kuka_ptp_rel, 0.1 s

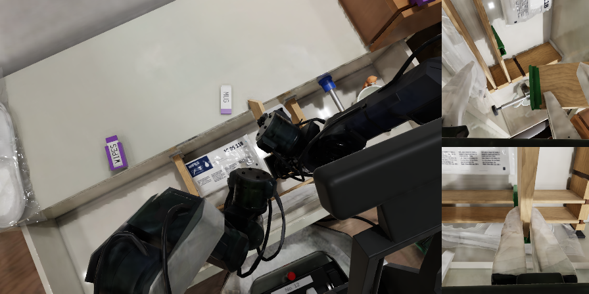R joints 46 122 -73 4 -30 29, 309 -50 15, 18 4 -98, 8 -100 -2, 8. L joints -47 117 -43 -41 26 -109, 275 44 10, 38 -29 -88, 90 -9 42, 98. Camera 251 119 762, 17 -7 -98, -40 -92 0

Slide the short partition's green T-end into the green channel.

R: PTP_REL {A1 -0.32, A2 0.91, A3 0.16, A4 -1.35, A5 0.18, A6 -0.37}
R: GRIP(0.0)
L: PTP_REL {A1 0.10, A2 -0.13, A3 -0.21, A4 0.59, A5 -0.33, A6 0.12}
L: GRIP(98.7)
